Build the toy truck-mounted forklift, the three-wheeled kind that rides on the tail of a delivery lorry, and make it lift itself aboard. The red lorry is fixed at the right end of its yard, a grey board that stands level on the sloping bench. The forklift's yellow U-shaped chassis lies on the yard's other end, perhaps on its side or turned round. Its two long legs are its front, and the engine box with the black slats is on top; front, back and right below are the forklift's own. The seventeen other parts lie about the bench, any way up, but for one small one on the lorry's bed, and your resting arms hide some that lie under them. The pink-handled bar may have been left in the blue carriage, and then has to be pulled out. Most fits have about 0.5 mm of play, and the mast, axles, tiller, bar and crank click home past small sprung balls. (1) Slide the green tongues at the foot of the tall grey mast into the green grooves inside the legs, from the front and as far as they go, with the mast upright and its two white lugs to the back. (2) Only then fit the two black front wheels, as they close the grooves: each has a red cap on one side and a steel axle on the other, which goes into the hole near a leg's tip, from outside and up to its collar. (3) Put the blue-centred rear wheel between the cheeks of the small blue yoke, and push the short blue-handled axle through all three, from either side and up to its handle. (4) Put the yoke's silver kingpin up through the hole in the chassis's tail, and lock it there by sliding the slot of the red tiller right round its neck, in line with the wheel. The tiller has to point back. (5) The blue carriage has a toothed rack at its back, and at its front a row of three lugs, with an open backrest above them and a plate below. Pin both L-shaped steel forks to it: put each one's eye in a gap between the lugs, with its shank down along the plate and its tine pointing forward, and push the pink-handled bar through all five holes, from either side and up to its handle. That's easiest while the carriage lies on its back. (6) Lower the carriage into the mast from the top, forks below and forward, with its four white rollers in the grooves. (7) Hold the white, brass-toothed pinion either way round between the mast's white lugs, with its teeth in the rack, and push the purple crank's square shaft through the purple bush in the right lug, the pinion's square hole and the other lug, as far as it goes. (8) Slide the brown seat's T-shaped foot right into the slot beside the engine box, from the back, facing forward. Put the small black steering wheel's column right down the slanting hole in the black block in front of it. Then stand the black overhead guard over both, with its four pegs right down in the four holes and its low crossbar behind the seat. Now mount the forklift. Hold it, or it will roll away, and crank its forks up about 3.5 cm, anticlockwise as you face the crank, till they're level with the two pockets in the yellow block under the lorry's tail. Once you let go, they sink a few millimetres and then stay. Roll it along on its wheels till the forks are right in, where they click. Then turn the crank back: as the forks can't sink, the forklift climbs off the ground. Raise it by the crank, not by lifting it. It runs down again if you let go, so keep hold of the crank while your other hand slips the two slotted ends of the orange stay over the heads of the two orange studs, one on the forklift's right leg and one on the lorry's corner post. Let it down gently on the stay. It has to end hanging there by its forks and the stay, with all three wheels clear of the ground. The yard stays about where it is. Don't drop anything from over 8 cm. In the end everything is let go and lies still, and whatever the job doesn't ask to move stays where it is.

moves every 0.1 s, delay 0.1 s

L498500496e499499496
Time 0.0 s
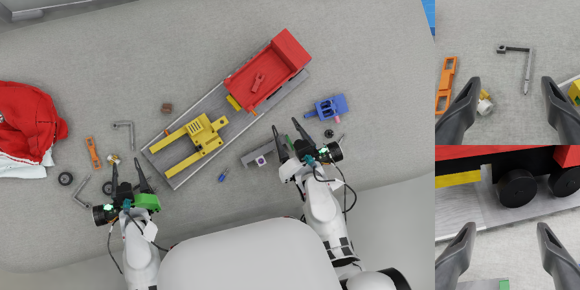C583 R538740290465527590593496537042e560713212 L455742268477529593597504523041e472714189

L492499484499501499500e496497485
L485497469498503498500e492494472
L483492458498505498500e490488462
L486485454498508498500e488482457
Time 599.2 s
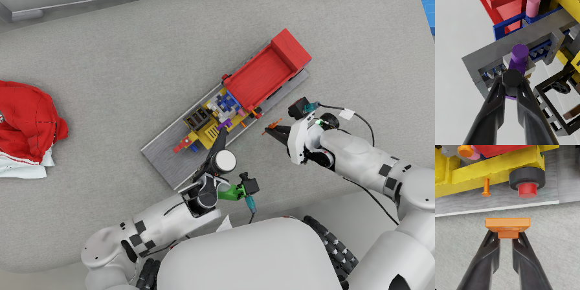C583 R530738287432563536569541559009e586686249 L506724282526539588465589471010e457702224

L501498500
L502498501
L502498501
L502498501
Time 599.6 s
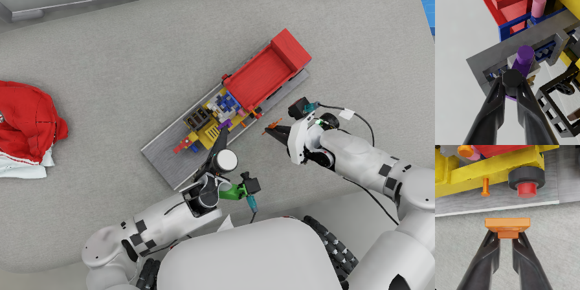C583 R530738287432563536569541559009e586686249 L507723283526539588465589471010e457702225

L501498501
L502498501
L502498501
L502498501e500495506
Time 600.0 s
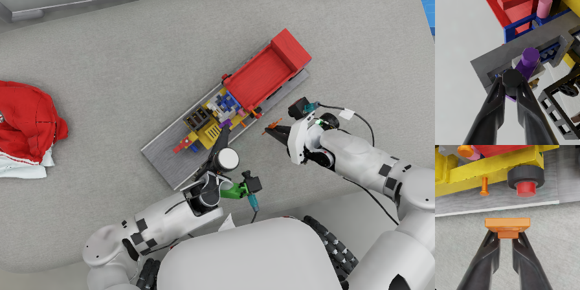C583 R530738287432563536569541559009e586686249 L508722283526539588465589471010e457702225

L502499501e499495506
L502499501
L501499501
L502499501
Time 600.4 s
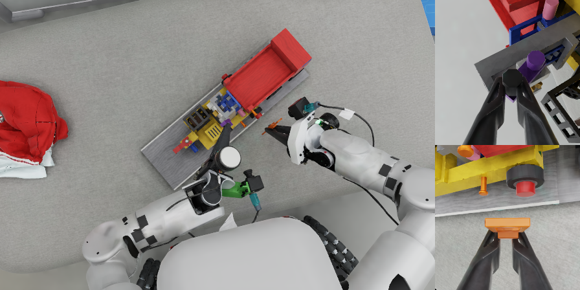C583 R530738287432563536569541559009e586686249 L508722284526539588465589471010e457701227

L502499501
L502499501
L502499502
L502499502
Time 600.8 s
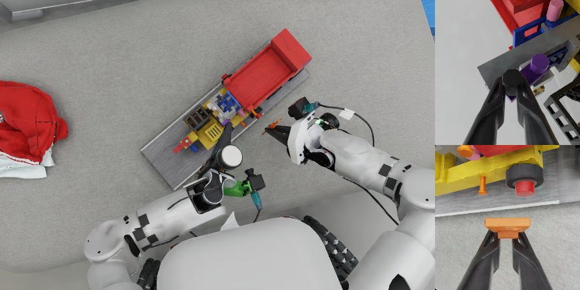C583 R530738287432563536569541559009e586686249 L509721284526539588465589471010e458700227

L502499501
L502499501
L502499501
L502499502e501495506
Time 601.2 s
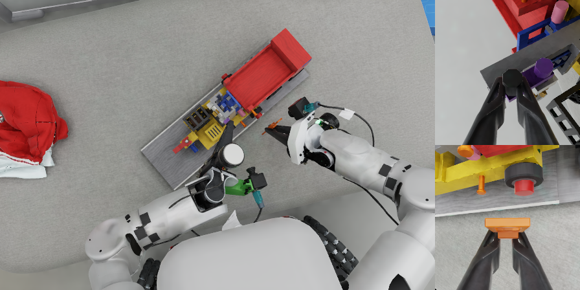C583 R530738287432563536569541559009e586686249 L510720285526539588465589471010e459700228

L502499502e501495506
L503499502
L503499502
hold
